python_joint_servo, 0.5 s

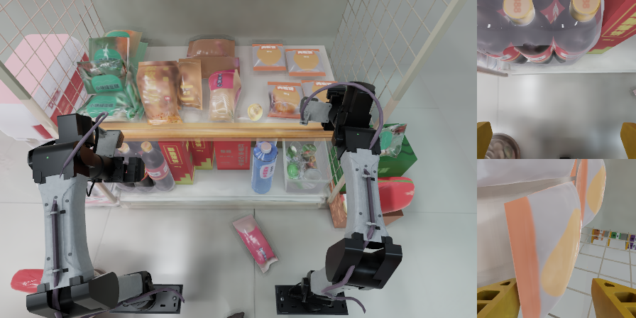R joints -8 88 94 -30 -6 -93, 469 -294 496, 91 -1 -41, 41 -1 91, 49. L joints 12 78 98 -85 7 11, 275 291 430, 45 -1 -90, 0 -100 2, 94. Camera -97 -38 1048, 55 1 -83, 1 -100 -1
right.servo_j([-0.135, 1.544, 1.647, -0.529, -0.103, -1.621])
right.gripper.move(0.049)
left.servo_j([0.215, 1.358, 1.707, -1.476, 0.116, 0.188])
left.gripper.move(0.094)

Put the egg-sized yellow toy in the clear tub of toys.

right.servo_j([-0.026, 1.464, 1.766, -0.803, -0.008, -1.295])
right.gripper.move(0.060)
